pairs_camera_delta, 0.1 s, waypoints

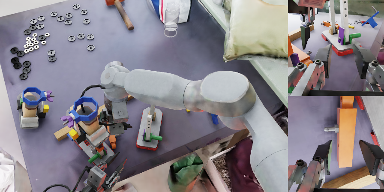R -121 124 1112, -16 56 81, -96 9 -25, 43. L -77 207 1007, 60 -62 52, 80 50 -33, 34. Camera 1030, 0 -55 -84

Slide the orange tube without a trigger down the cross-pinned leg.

R: position x=-1 y=+6 z=+9 rotation rx=-0.6 ry=+0.3 rz=-0.2 grip=+1 | L: position x=+0 y=+0 z=+0 grip=-1
